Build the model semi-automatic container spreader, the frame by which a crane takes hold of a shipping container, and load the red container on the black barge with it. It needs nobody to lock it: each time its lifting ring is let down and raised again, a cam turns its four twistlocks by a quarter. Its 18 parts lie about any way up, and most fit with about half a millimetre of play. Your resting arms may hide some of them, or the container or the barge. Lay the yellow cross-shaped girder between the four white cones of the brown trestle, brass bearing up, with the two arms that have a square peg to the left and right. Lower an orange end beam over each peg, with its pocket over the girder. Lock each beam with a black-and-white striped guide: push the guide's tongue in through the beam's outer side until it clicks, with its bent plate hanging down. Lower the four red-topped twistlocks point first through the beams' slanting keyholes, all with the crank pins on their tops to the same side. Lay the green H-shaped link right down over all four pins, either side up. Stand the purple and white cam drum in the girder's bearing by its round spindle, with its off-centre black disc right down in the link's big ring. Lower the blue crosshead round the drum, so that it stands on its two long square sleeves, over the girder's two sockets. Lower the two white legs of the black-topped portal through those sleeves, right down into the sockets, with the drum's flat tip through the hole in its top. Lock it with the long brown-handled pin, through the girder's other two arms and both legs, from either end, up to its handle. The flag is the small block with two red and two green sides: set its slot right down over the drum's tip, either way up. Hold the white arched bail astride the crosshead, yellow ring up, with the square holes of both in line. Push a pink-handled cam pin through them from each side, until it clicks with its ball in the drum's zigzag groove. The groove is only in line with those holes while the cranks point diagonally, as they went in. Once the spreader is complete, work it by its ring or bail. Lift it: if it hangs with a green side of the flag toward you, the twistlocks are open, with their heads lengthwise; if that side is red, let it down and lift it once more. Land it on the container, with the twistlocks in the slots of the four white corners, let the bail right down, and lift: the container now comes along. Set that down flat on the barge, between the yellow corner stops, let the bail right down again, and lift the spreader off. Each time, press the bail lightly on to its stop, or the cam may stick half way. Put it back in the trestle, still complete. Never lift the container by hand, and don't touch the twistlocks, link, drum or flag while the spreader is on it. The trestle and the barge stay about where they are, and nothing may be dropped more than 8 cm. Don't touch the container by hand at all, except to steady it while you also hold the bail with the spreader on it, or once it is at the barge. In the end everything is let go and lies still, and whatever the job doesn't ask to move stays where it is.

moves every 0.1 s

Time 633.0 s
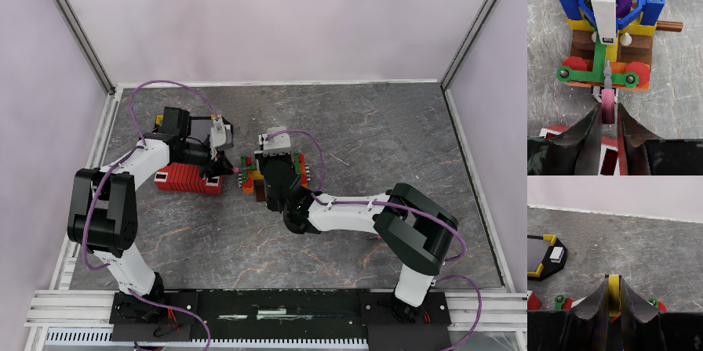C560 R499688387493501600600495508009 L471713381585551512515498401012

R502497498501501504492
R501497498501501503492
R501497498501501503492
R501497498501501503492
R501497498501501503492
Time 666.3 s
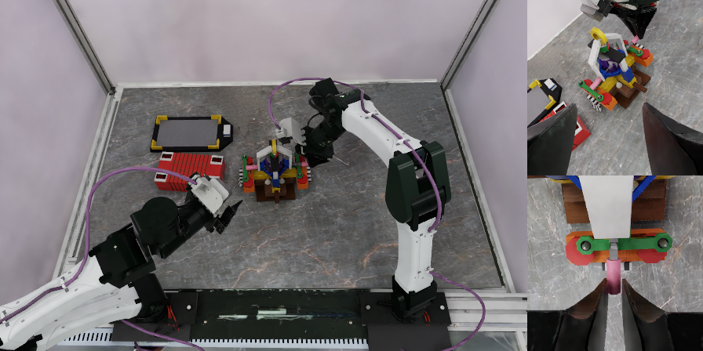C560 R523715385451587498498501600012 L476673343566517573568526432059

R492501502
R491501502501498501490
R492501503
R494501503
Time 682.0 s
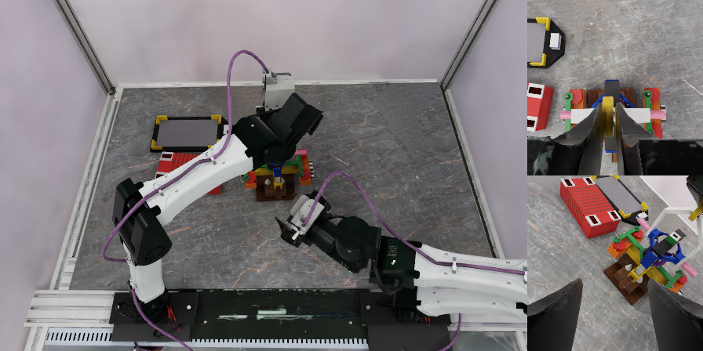C560 R504679337427513567561467572060 L501675388497550586600500504009

L497498500
L496499499
L497500499
L497501499
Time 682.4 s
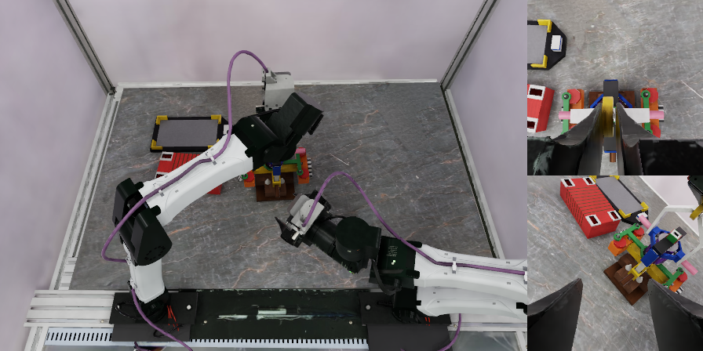C560 R504679337427513567561467572060 L501674388496549587600500505009

L498501498
L498501498
L498501498
L498501499
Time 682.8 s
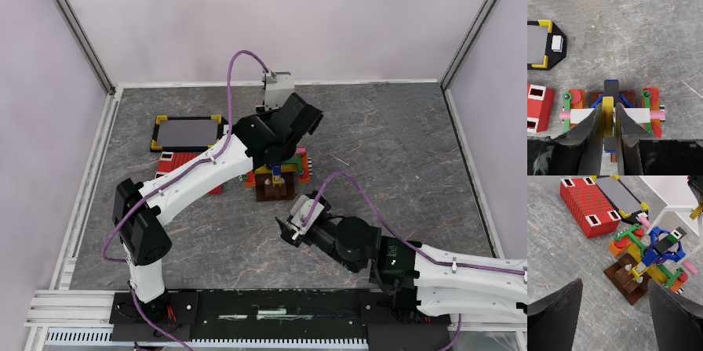C560 R504679337427513567561467572060 L501674388496549587600500505009

L499501498
L499501498
L499501498
L498500499
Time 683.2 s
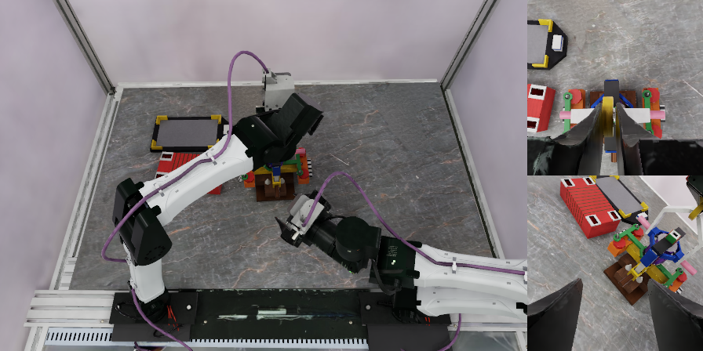C560 R504679337427513567561467572060 L501675388496549587600500505009

L499499499
L499498499
L500498499
L499498499
L495497497497500502492
L491496495495500505492
L491485495494500504492
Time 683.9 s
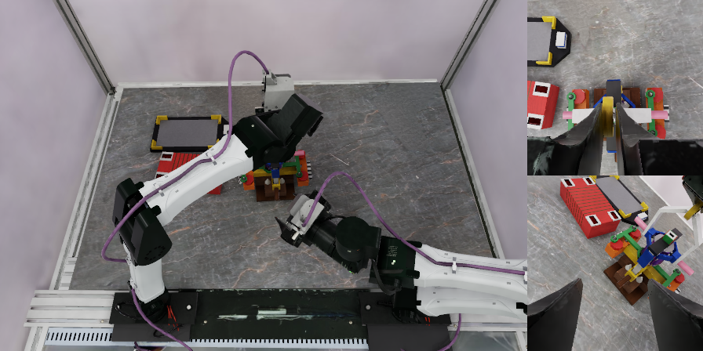C560 R504679337427513567561467572060 L500675387495551586600503505009

L495472497495500502492
L498460505499502496492
L500460513502503493492
L486482516500505496492
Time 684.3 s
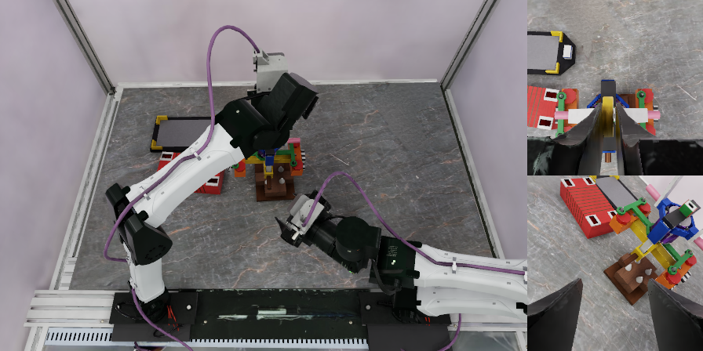C560 R504679337427513567561467572060 L498660387497548588600499505009

L474494516499507497492
L462500512499508498492
L455496508500509497492
L454491508502510497492
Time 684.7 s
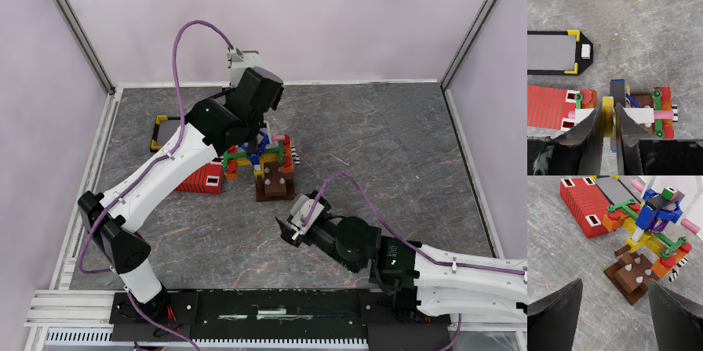C560 R504679337427513567561467572060 L482661389498551586600501502009

L455490510503510496492
L458493512503511497492
L464496513502512496492
L469498513502514496492
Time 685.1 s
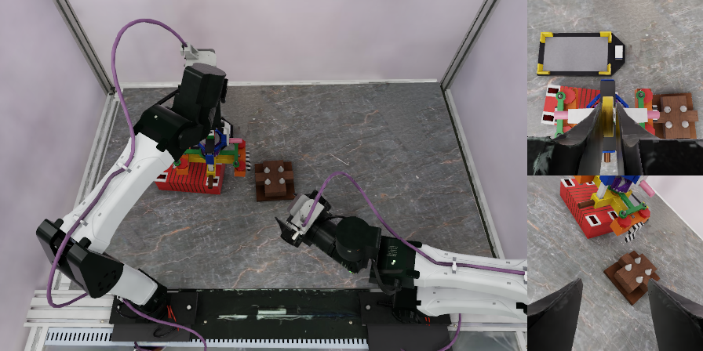C560 R504679337427513567561467572060 L463660389497551586600504502009

L472498514502516495492
L471497515503516495492
L470494516504515495492
L473494517506514495492
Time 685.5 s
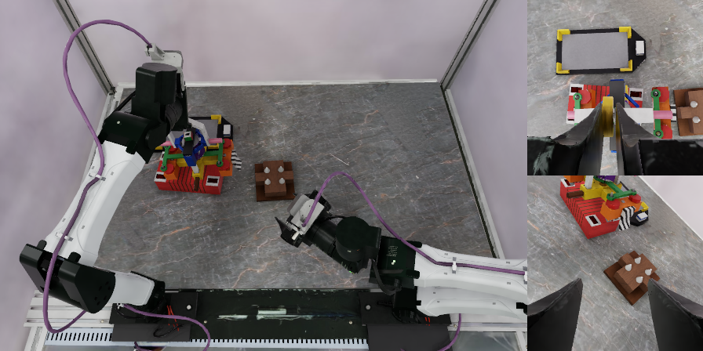C560 R504679337427513567561467572060 L444662390500554584600503498009

L477496518507513495492
L489505515505511496492
L498511512502510495492
L511507512502510495492
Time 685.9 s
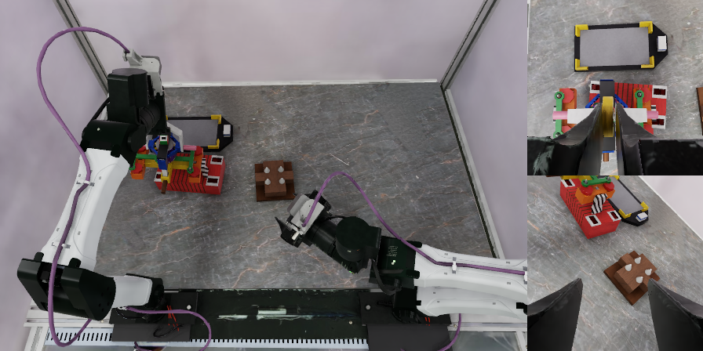C560 R504679337427513567561467572060 L434666389499555583600505498009

L516501514504510493492
L518494515505510493492
L518493515506509493492
L516491515506508493492
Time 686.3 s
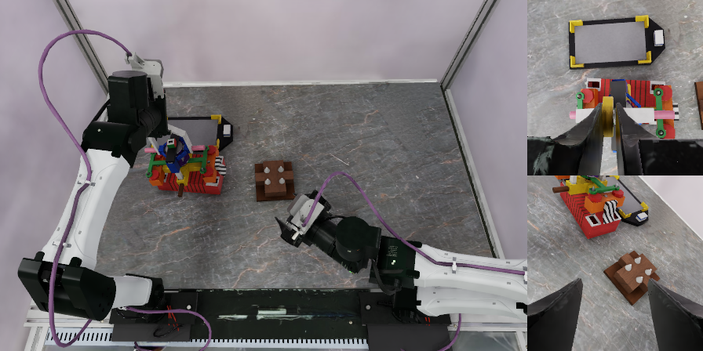C560 R504679337427513567561467572060 L435667389502556583600504495009

L514491515506508494492
L513492514505507495492
L510493513505506496492
L510496511503505496492
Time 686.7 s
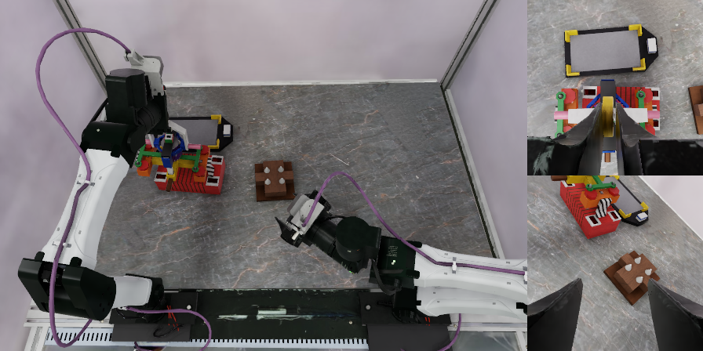C560 R504679337427513567561467572060 L436665391506553585600502492009

L509499508502504497492
L506502506500502498492
L503503503
L500502501
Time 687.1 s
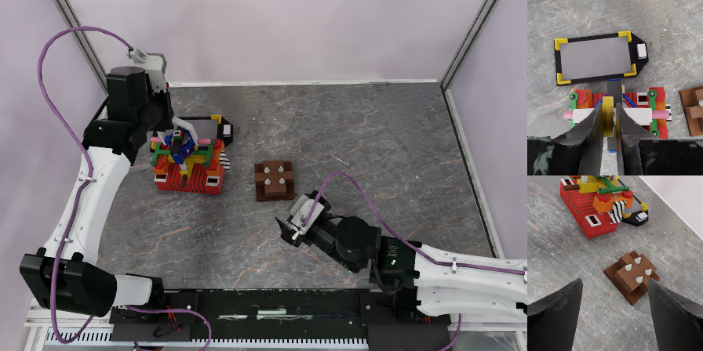C560 R504679337427513567561467572060 L439665393511551585599499488009

L498500499
L498498499
L498498498
L498498498
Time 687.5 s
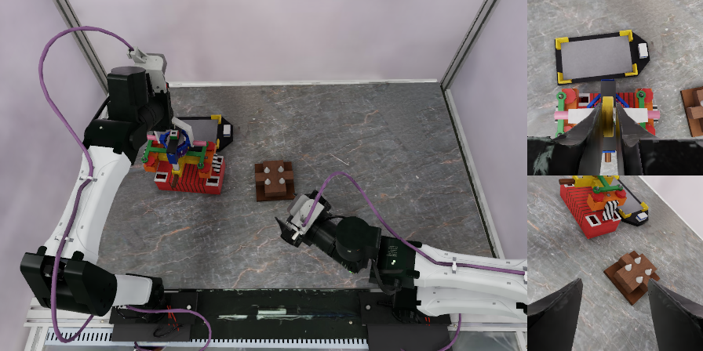C560 R504679337427513567561467572060 L438665393510552585599499488009

L499498498
L500498498
L500498498
L500498498
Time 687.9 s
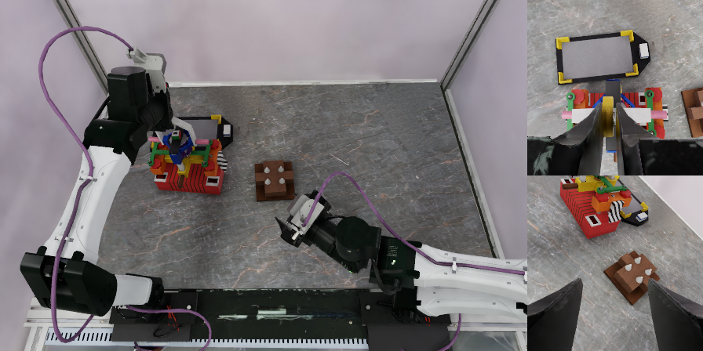C560 R504679337427513567561467572060 L438665393510552585599499489009

L500498498
L500499499
L500498499
L500498499
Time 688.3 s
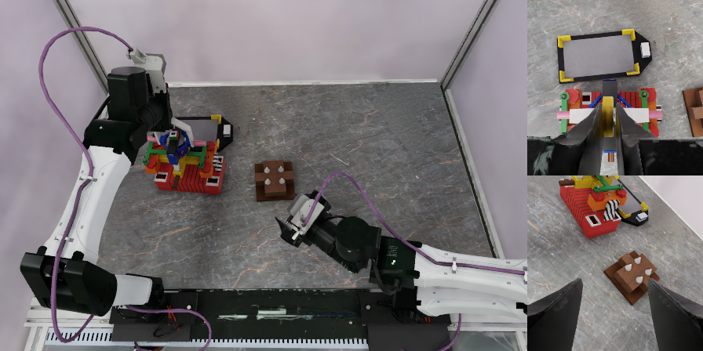C560 R504679337427513567561467572060 L438666393509552585599500490009

L500497499
L500497500
L501497500
L501497500
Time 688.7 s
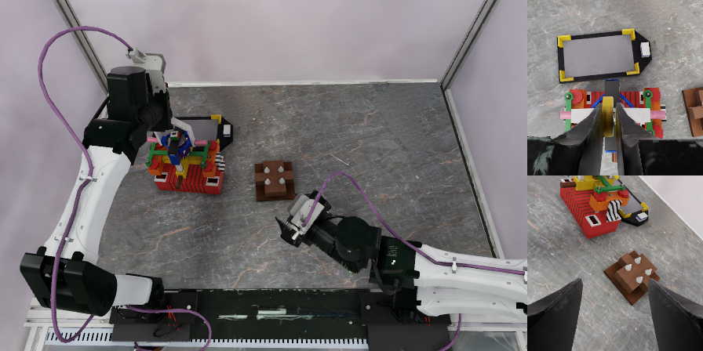C560 R504679337427513567561467572060 L438665393509552585599499490009

hold
hold
hold
hold
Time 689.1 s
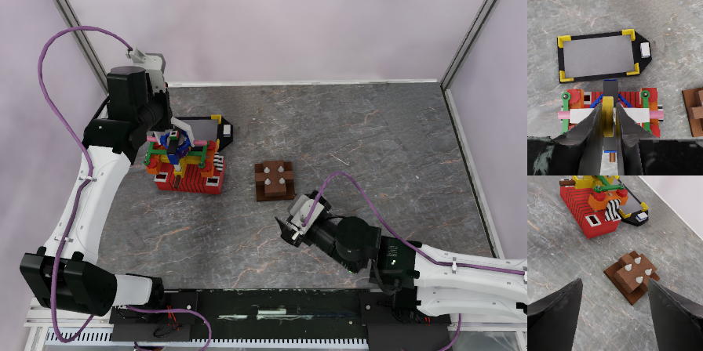C560 R504679337427513567561467572060 L438665393509552585599499490009

hold
hold
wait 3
L504499503503501500492
L507498506506502500492
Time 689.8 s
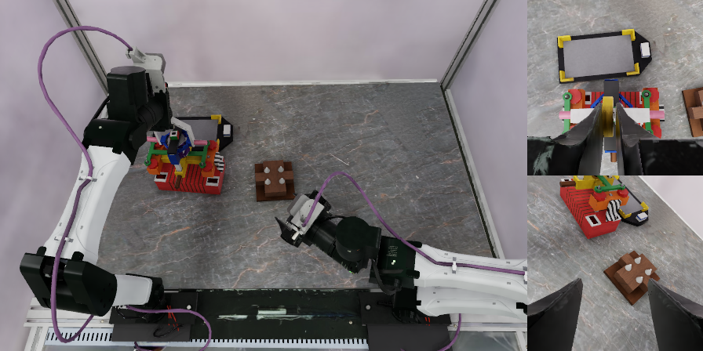C560 R504679337427513567561467572060 L438665393509552585599499490009

L507502506506502500492
L505506506506501500492
L503512503505501501492
L503516501503501501492
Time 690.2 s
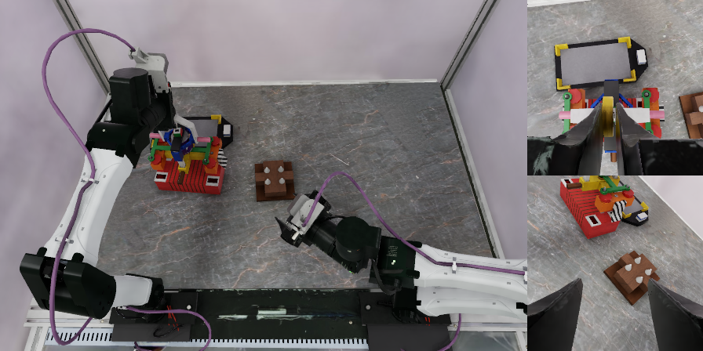C560 R504679337427513567561467572060 L440665394511548587599499488009

L503518500
L501517501
L500516502
L499515503
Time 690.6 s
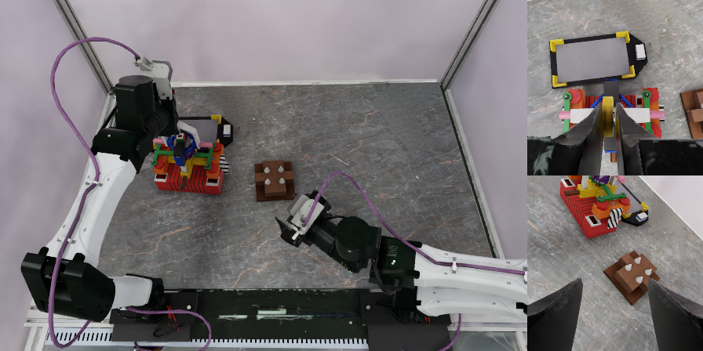C560 R504679337427513567561467572060 L440670393511549586599499487009

L499514503503500501492
L499515503503500501492
L499515501
L499517499500500501492
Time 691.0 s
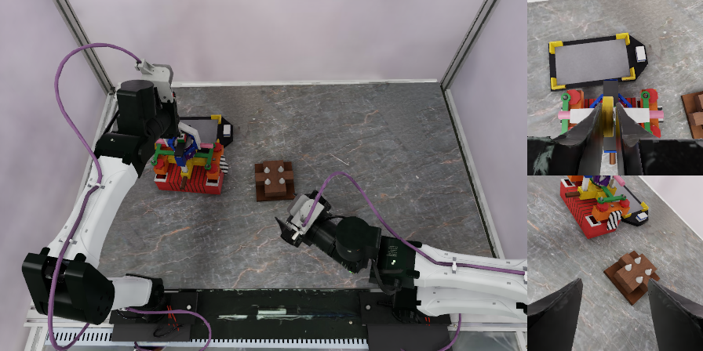C560 R504679337427512567561467572060 L441672394512547587599499487009

L499519498
L498521497497500502492
L498524496496500502492
L498526495495500502492
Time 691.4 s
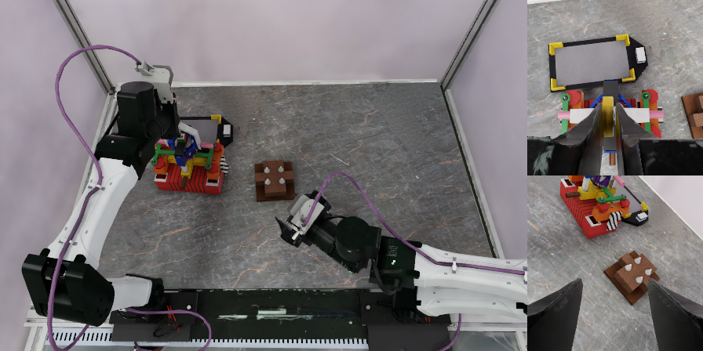C560 R504679337427512567561467572060 L441672394512546588599499487009

L498526495495500502492
L498526495495500502492
L498526496495500502492
L498525496495500502492
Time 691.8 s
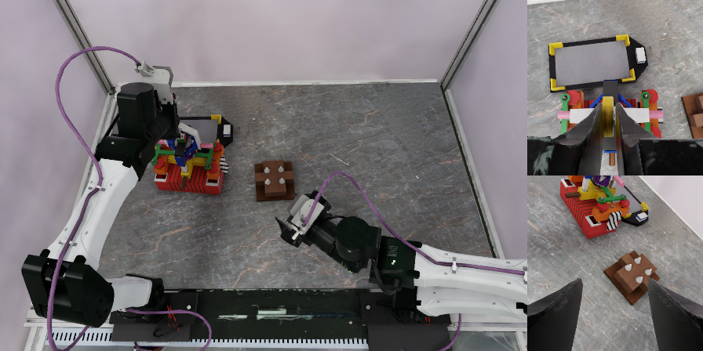C560 R504679337427512567561467572060 L441672394512546588599499487009

L499525496495500502492
L499525496495500502492
L498525495494500502492
L498524496493500502492
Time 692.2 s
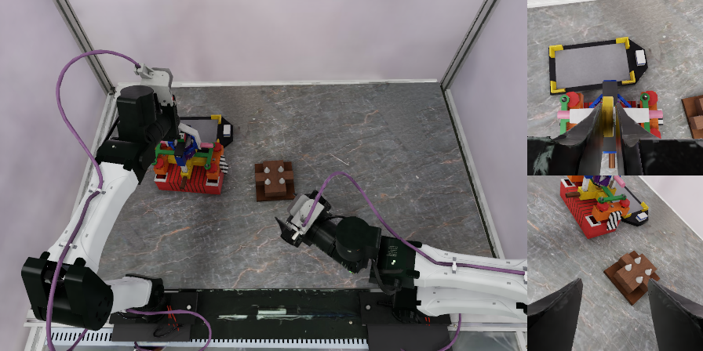C560 R504679337427512567561467572060 L441673394512544589599499487009

L498524496492500502492
L499521496493500502492
L499519496493499502492
L499516497493499502492
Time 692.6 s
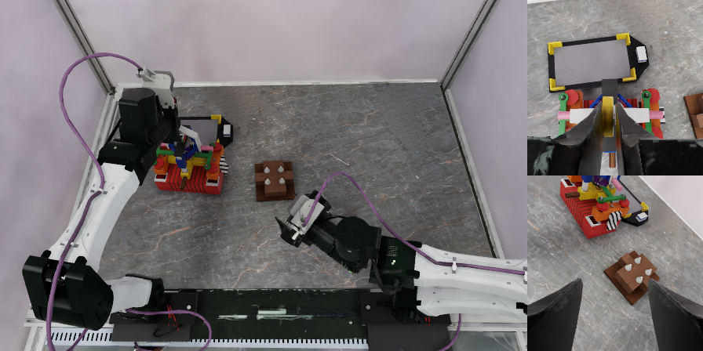C560 R504679337427512567561467572060 L441675394512545588599500487009

L499513497494499502492
L498510496495500501492
L498506495496500501492
L499504495
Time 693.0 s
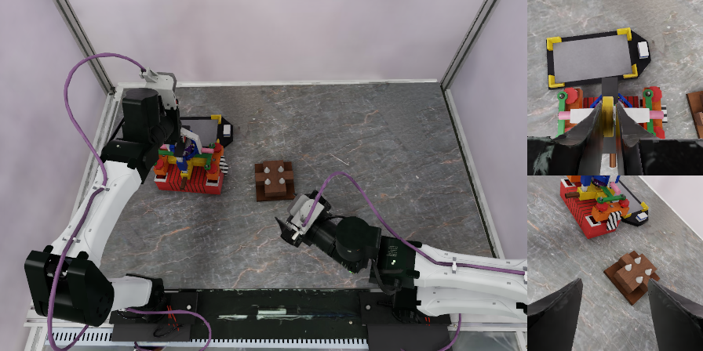C560 R504679337427512567561467572060 L441677394511548587599500487009

L500503495
L499503495
L499503496
L499503496
L500502496
